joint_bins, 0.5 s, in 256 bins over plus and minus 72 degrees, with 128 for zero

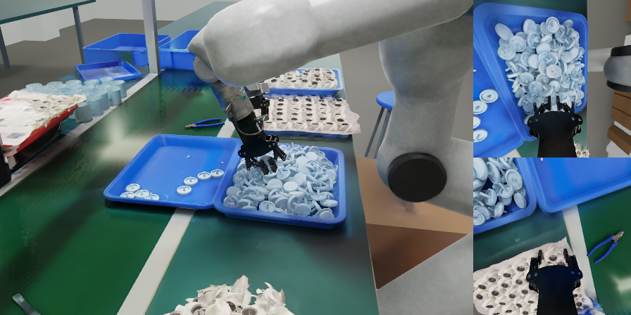R joints 49 58 -70 -92 6 39 62, 397 -259 46, 3 17 -98, 98 -20 -1, 55. L joints -71 22 99 -83 -24 53 -73, 289 42 66, -43 -9 -90, -90 7 43, 13. Camera 153 820 490, 23 -86 -45, -97 -26 0

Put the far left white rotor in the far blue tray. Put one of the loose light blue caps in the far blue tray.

128 128 127 128 128 128 127 0 125 128 132 128 121 126 132 0
